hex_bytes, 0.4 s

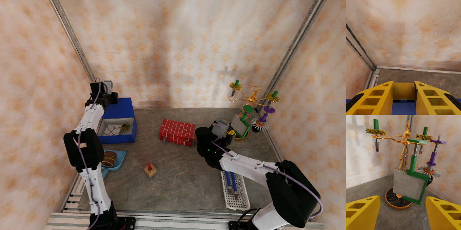R 251 579 452, 71 5 70, 70 -10 -70, 57. L -378 578 717, -5 48 88, 100 0 6, 24. Camera 823, -1 72 69, 100 1 0

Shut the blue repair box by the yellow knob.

8008008008008008006137987FF7118017917FFCC9
